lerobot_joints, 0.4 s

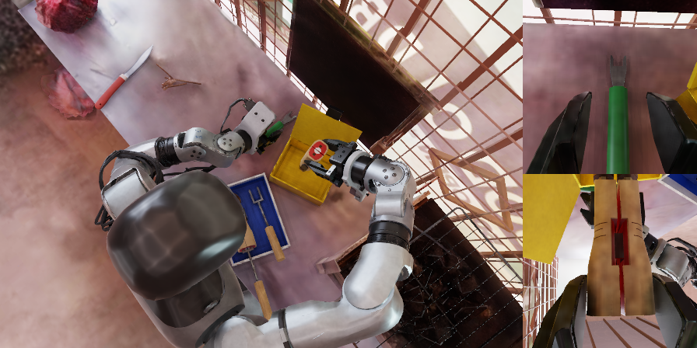R joints -121 -44 117 25 -91 10 -60, 307 28 181, -16 75 -64, -98 -21 0, 42. L joints -18 41 -11 -30 -66 43 49, 317 162 46, 83 3 -56, 4 -100 0, 40. Camera 89 -77 867, 16 20 -97, 78 -63 0
{"right_j1.pos": -120.8, "right_j2.pos": -44.1, "right_j3.pos": 117.5, "right_j4.pos": 25.4, "right_j5.pos": -91.2, "right_j6.pos": 9.7, "right_j7.pos": -59.7, "right_grip.pos": 51, "left_j1.pos": -18.1, "left_j2.pos": 40.7, "left_j3.pos": -11.5, "left_j4.pos": -29.8, "left_j5.pos": -66.3, "left_j6.pos": 43.0, "left_j7.pos": 49.0, "left_grip.pos": 49}

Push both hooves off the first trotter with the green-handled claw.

{"right_j1.pos": -120.8, "right_j2.pos": -44.1, "right_j3.pos": 117.5, "right_j4.pos": 25.4, "right_j5.pos": -91.2, "right_j6.pos": 9.7, "right_j7.pos": -59.7, "right_grip.pos": 0, "left_j1.pos": -19.0, "left_j2.pos": 39.5, "left_j3.pos": -14.7, "left_j4.pos": -22.2, "left_j5.pos": -59.9, "left_j6.pos": 38.7, "left_j7.pos": 41.9, "left_grip.pos": 49}
